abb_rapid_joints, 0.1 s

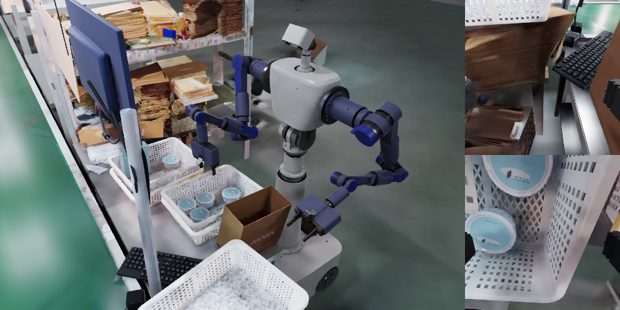R joints -69 121 87 -101 -32 126 -15, 439 -131 200, -7 2 -100, 20 -98 -4, 82. L joints 118 93 -77 -130 21 34 -13, 374 421 227, 94 -2 -35, -2 -100 0, 82. Camera 1080 1033 1188, -46 -68 -56, -83 56 0
T_ROB_R: MoveAbsJ [-69.2,121.4,87.2,-100.8,-32.2,125.6,-15.2], vmax, fine, tool0;
T_ROB_R: g_MoveTo 82.0;
T_ROB_L: MoveAbsJ [118.1,92.8,-76.9,-130.1,21.0,34.1,-13.0], vmax, fine, tool0;
T_ROB_L: g_MoveTo 81.9;

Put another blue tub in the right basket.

T_ROB_R: MoveAbsJ [-69.5,121.0,85.5,-100.2,-30.3,125.9,-12.3], vmax, fine, tool0;
T_ROB_L: MoveAbsJ [118.1,93.1,-76.6,-130.3,21.3,34.2,-13.0], vmax, fine, tool0;
